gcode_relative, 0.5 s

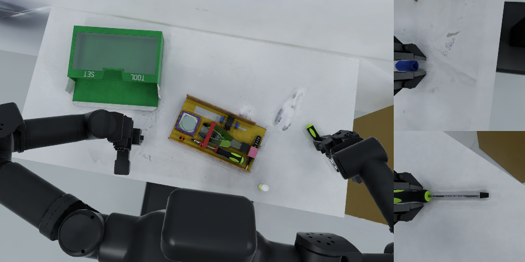R 346 -383 25, 17 16 -97, -66 75 1, 23. L 240 277 17, 1 0 -100, -11 99 0, 19. Camera 153 29 1191, 13 3 -99, 17 -98 0

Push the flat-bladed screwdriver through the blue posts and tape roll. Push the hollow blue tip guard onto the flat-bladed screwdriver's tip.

T1 G91 G1 X4.8 Y69.3 Z79.8 A-0.1 B0.1 C0.0 S0.3
T2 G91 G1 X15.7 Y-35.2 Z74.8 A-14.9 B-3.5 C8.2 S0.0
